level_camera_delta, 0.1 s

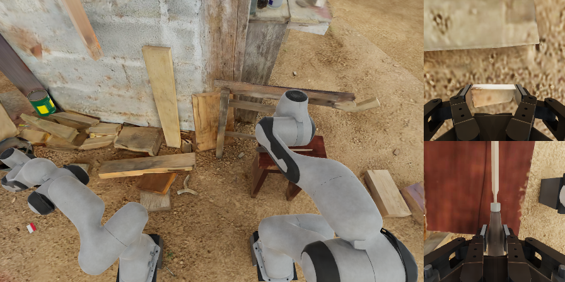R 270 857 514, -2 100 0, 3 0 -100, 20. L -965 1304 545, 2 100 0, -9 0 -100, 59. Camera 1376, 1 84 54, 100 -1 0

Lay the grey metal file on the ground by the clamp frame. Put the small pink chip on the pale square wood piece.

R501500500500501500480 L511498499500502499460
